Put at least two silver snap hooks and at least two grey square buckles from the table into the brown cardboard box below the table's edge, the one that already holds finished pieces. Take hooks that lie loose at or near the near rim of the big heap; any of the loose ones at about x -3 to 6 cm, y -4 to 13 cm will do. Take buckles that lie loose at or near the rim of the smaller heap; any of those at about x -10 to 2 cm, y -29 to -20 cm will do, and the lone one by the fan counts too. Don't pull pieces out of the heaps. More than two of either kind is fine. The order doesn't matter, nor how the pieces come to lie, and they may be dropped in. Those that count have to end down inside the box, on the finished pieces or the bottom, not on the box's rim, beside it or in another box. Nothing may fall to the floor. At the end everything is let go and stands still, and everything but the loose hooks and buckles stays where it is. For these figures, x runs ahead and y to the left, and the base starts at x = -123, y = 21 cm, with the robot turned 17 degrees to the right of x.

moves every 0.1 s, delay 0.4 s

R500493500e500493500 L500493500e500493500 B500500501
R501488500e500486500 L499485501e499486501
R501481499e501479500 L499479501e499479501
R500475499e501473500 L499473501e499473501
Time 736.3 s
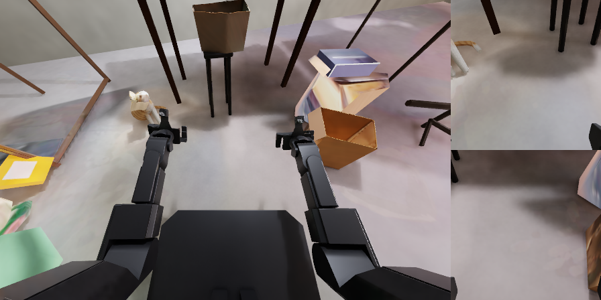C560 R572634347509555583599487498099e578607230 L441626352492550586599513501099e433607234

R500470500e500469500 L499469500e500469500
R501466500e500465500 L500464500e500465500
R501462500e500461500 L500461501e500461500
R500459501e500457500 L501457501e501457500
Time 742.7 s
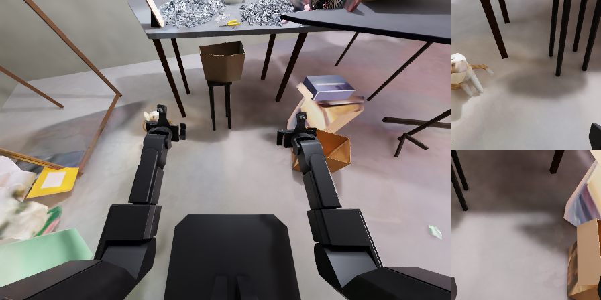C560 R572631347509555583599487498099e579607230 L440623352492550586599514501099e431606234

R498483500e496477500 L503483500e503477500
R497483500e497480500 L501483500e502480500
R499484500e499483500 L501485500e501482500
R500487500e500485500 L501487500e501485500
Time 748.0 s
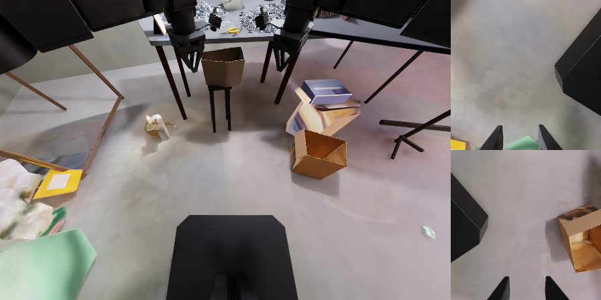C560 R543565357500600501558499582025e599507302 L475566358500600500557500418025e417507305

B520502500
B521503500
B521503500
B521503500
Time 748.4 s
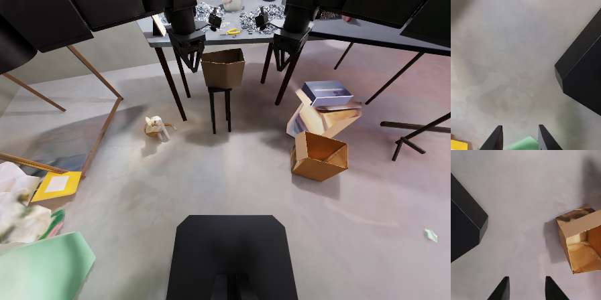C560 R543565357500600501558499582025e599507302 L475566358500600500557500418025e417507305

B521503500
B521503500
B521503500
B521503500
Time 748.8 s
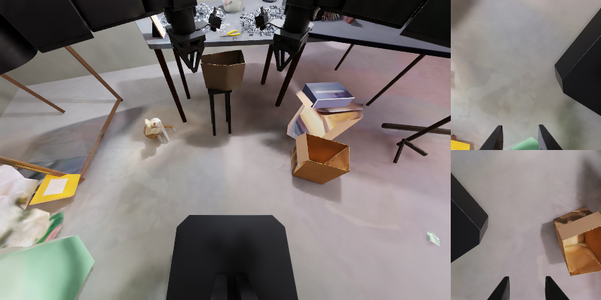C560 R543565357500600501558499582025e599507302 L475566358500600500557500418025e417507305

B520502500
B520502500
B520502500
B520503500
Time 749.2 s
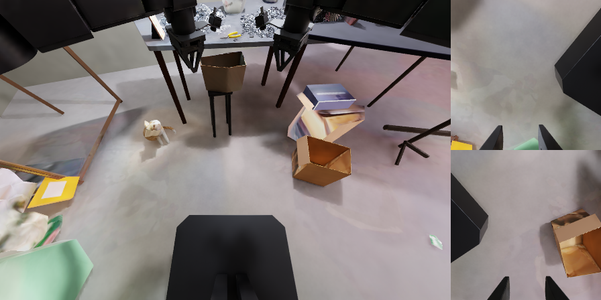C560 R543565357500600501558499582025e599507301 L475566358500600500557500418025e417507305

B521503500
B521503500
B521503500
B521503500
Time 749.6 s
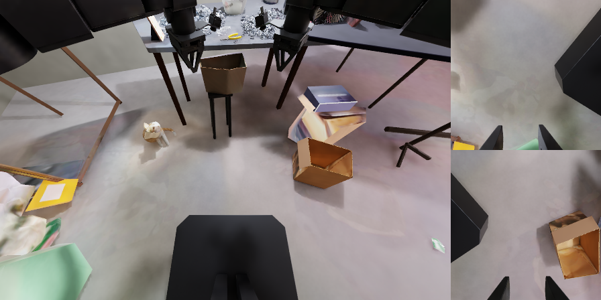C560 R543565357500600501558499582025e599507302 L475566358500600500557500418025e417507305

B521503500
B521502500
B521502500
B521502500
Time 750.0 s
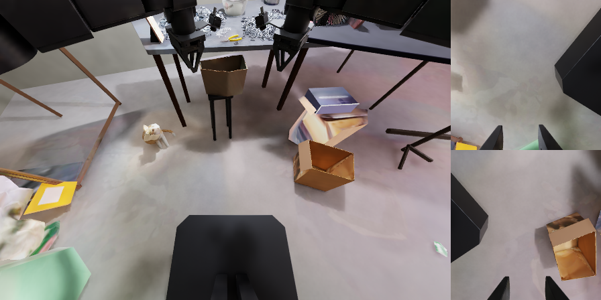C560 R543565357500600501558499582025e599507302 L475566358500600500557500418025e417507305

B520503500
B520503500
B520503499
B521503499
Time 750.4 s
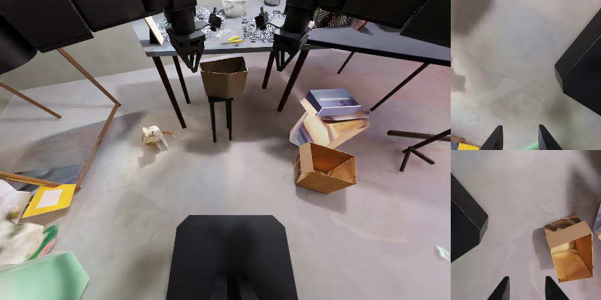C560 R543565357500600501558499582025e599507302 L475566358500600500557500418025e417507305

B521503500
B521503500
B521503500
B521502500
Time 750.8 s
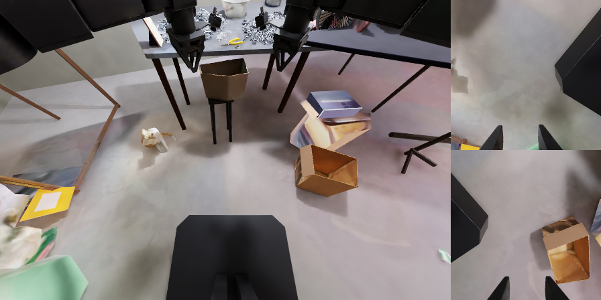C560 R543565357500600501558499582025e599507302 L475566358500600500557500418025e417507305

B521502500
B521502500
B520503500
B520503500
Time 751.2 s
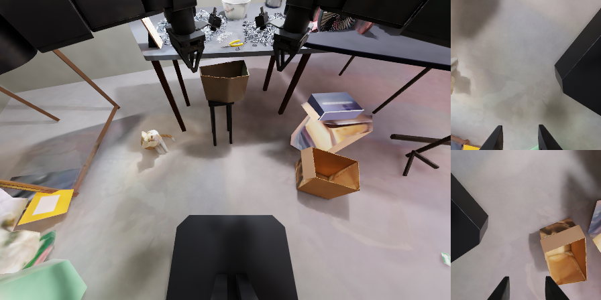C560 R543565357500600501558499582025e599507302 L475566358500600500557500418025e417507305

B520503500
B521503500
B521503500
B521503500
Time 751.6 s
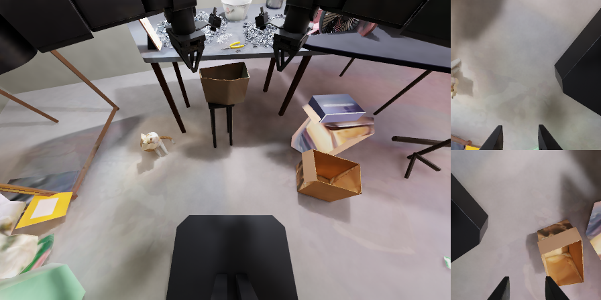C560 R543565357500600501558499582025e599507302 L475566358500600500557500418025e417507305

B521503500
B521502500
B521502500
B521502500
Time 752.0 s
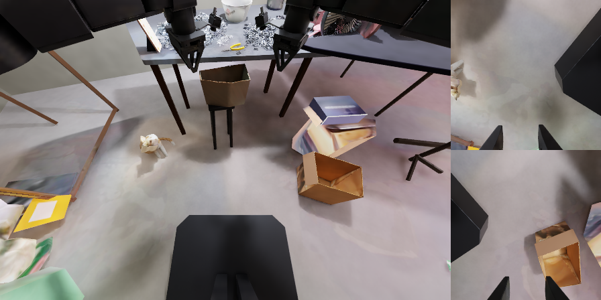C560 R543565357500600501558499582025e599507302 L475566358500600500557500418025e417507305

B521503500
B520503500
B520503500
B520503500
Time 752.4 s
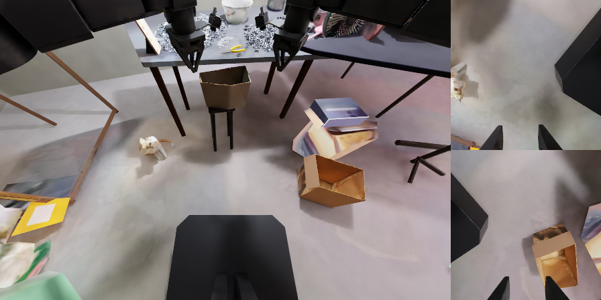C560 R543565357500600501558499582025e599507302 L475566358500600500557500418025e417507305

B520503500
B521503500
B521502500
B521502500
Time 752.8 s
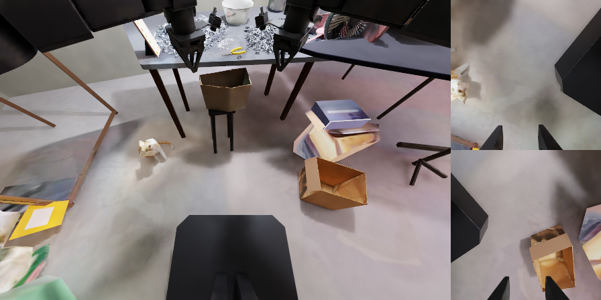C560 R543565357500600501558499582025e599507302 L475566358500600500557500418025e417507305

B521502500
B521503500
B521503500
B521503500
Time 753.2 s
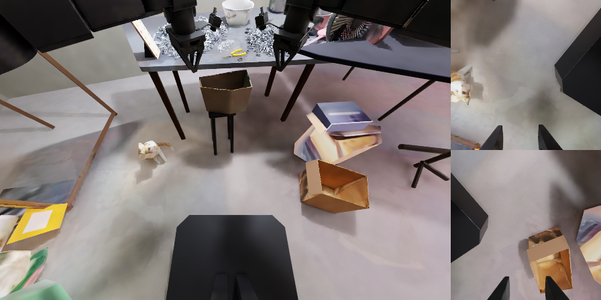C560 R543565357500600501558499582025e599507302 L475566358500600500557500418025e417507305

B521503500
B521503500
B520503500
B520503500
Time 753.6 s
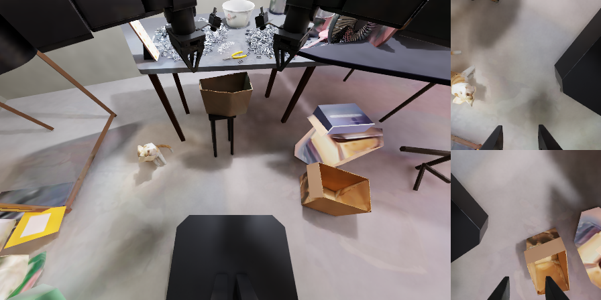C560 R543565357500600501558499582025e599507302 L475566358500600500557500418025e417507305

B520502500
B520502500
B521502500
B521503500
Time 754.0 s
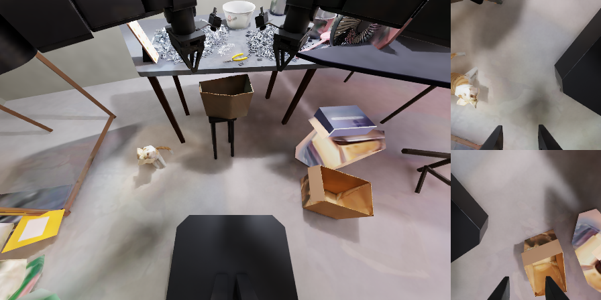C560 R543565357500600501558499582025e599507302 L475566358500600500557500418025e417507305

B521503500
B521503500
B521503500
B521503500
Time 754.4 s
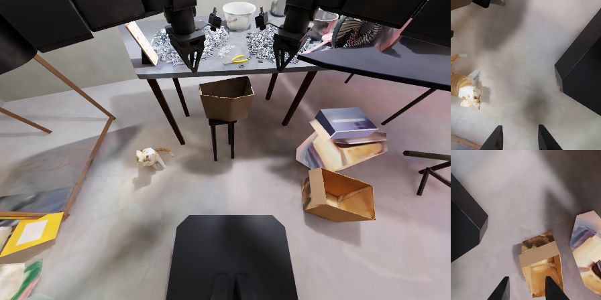C560 R543565357500600501558499582025e599507302 L475566358500600500557500418025e417507305

B521503500
B521503500
B520502500
B520502500
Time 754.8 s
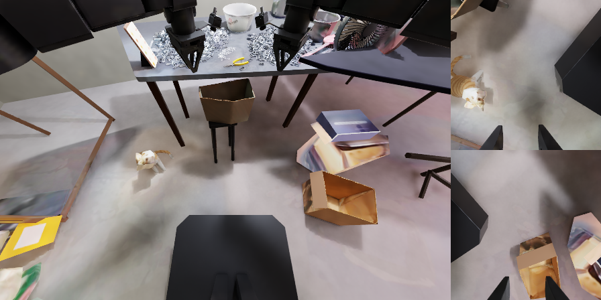C560 R543565357500600501558499582025e599507302 L475566358500600500557500418025e417507305

B520502500
B520503500
B521503500
B521503500
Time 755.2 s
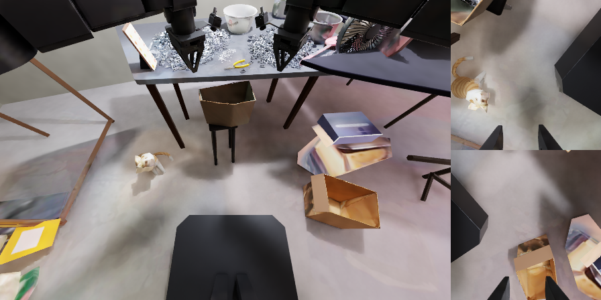C560 R543565357500600501558499582025e599507302 L475566358500600500557500418025e417507305

B521503500
B521503500
B521503500
B521503500
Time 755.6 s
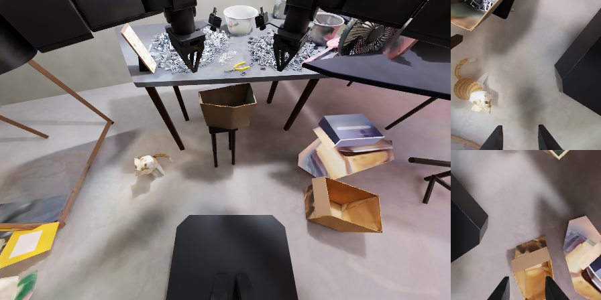C560 R543565357500600501558499582025e599507302 L475566358500600500557500418025e417507305

B521502500
B521502500
B520502500
B520503500
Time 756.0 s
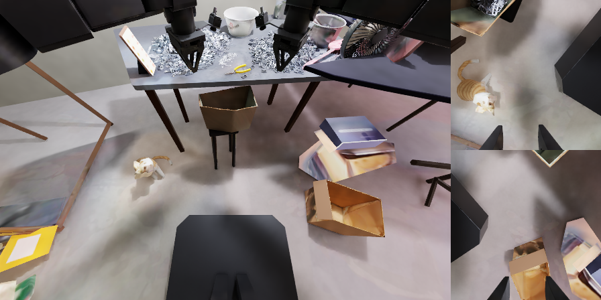C560 R543565357500600501558499582025e599507302 L475566358500600500557500418025e417507305

B520503500
B520503500
B521503500
B521503500
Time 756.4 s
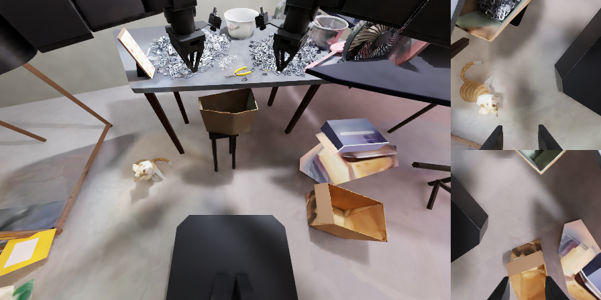C560 R543565357500600501558499582025e599507302 L475566358500600500557500418025e417507305

B521503500
B521503500
B521502500
B521502500
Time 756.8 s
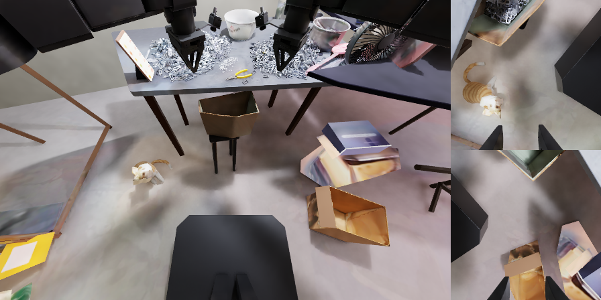C560 R543565357500600501558499582025e599507302 L475566358500600500557500418025e417507305

B521502500
B521503500
B520503500
B520503500
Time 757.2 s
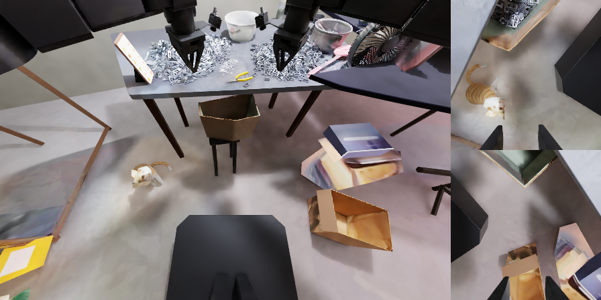C560 R543565357500600501558499582025e599507302 L475566358500600500557500418025e417507305

B520503500
B520503500
B521503500
B521503500
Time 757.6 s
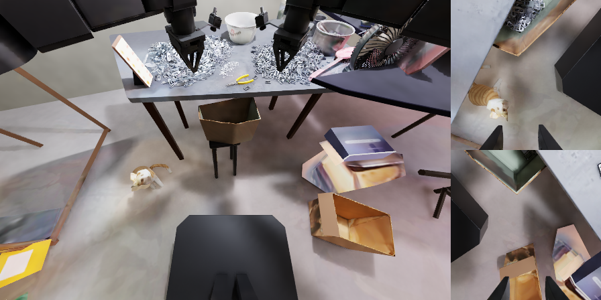C560 R543565357500600501558499582025e599507302 L475566358500600500557500418025e417507305

B521502500
B521502500
B521502500
B521503500
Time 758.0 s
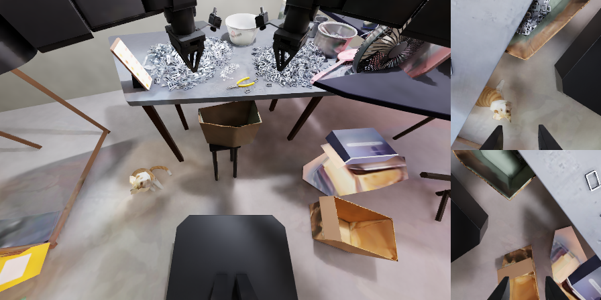C560 R543565357500600501558499582025e599507302 L475566358500600500557500418025e417507305

B520503500
B520503500
B520503500
B521503500
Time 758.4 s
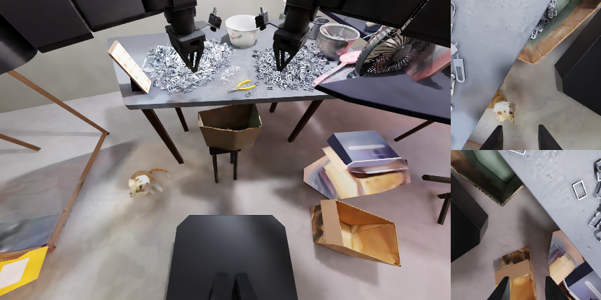C560 R543565357500600501558499582025e599507302 L475566358500600500557500418025e417507305

B521503500
B521503500
B521502500
B521502500
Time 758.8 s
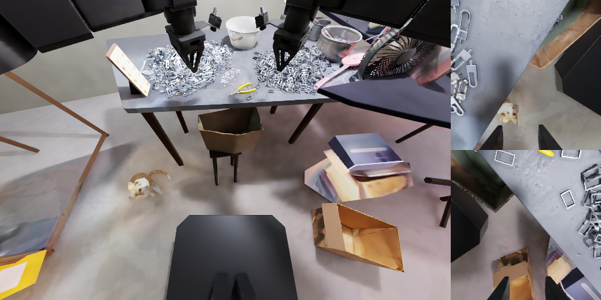C560 R543565357500600501558499582025e599507302 L475566358500600500557500418025e417507305

B521502500
B521503500
B521503500
B520503500
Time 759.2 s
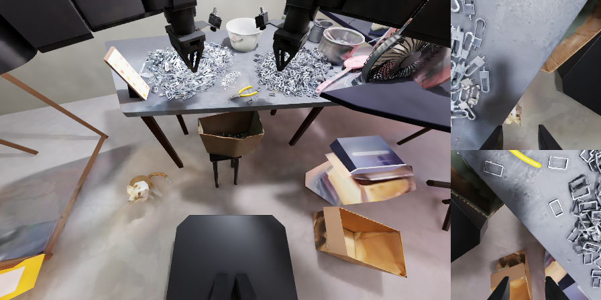C560 R543565357500600501558499582025e599507302 L475566358500600500557500418025e417507305

B520503500
B520503500
B520503500
B521502500
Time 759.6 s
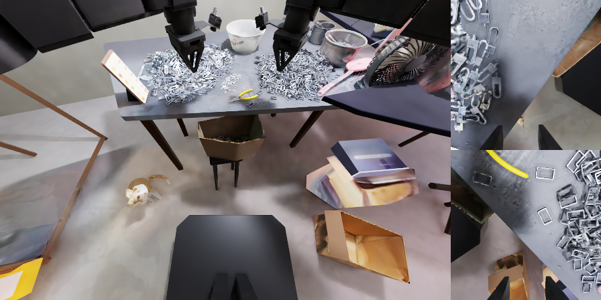C560 R543565357500600501558499582025e599507302 L475566358500600500557500418025e417507305

B521502500
B516502500
B511502500
B506502500
